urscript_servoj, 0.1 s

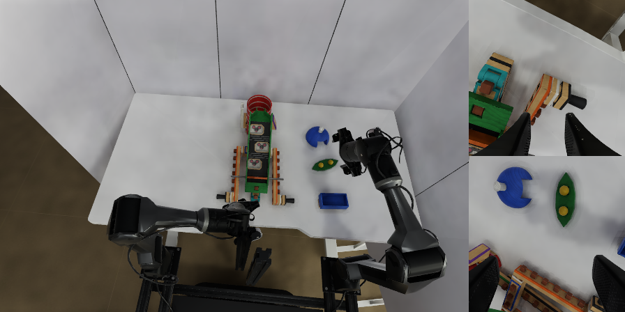R joints 13 76 -75 -7 66 84, 319 -259 229, 46 1 -89, -83 -36 -43, 76. L joints -80 87 -58 34 68 61, 153 61 114, 47 4 -88, -38 91 -16, 26. Camera -149 49 993, 49 3 -87, 7 -100 1
servoj([0.2292, 1.3240, -1.3070, -0.1266, 1.1517, 1.4674]) # right
rq_move(62) # right
servoj([-1.4039, 1.5196, -1.0130, 0.5977, 1.1847, 1.0656]) # left
rq_move(188) # left

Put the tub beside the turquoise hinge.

servoj([0.1202, 1.3718, -1.1155, -0.0244, 1.0528, 1.5653]) # right
rq_move(60) # right
rq_move(187) # left
